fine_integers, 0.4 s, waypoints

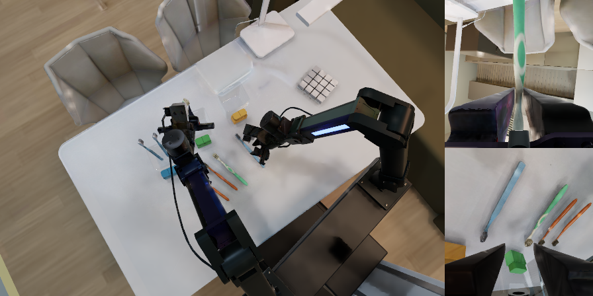R 349 -48 106, 24 43 -87, -48 83 28, 36. L 574 62 283, 71 -61 -35, 62 78 -10, 9. Camera 285 172 1032, 16 -14 -98, -67 -74 0
34915,-4823,10605,-6310,26661,5360,3594,57352,6189,28315,5879,18779,-5428,858

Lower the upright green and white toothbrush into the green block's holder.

34290,-5386,8405,-3756,29824,3563,3626,62258,7925,25249,3987,19620,-4299,0
